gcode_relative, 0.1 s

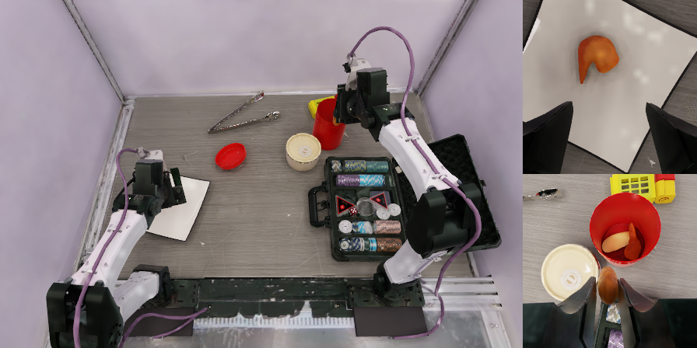R 455 -201 244, 78 20 -59, 19 -98 -8, 19. L 260 305 111, 64 12 -75, 20 -98 1, 69. Camera -167 5 971, 50 2 -87, 0 -100 -3

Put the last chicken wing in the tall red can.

T1 G91 G1 X0.0 Y0.0 Z0.0 A0.0 B0.0 C0.0 S0.0
T2 G91 G1 X0.1 Y-0.3 Z0.4 A0.0 B0.0 C0.0 S69.6
